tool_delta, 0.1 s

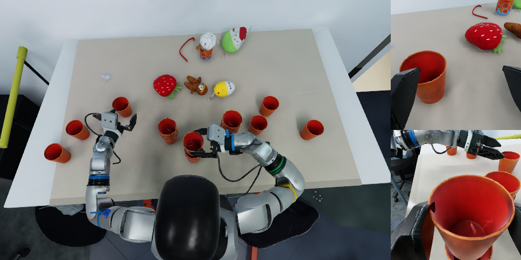R -7 687 233, -96 28 8, 9 2 100, 66. L -271 755 375, 23 28 93, 97 -1 -24, 81. Camera 872, 0 93 38, 100 0 0

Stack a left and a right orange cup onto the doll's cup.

R500500500500500500489 L489460514518492495501
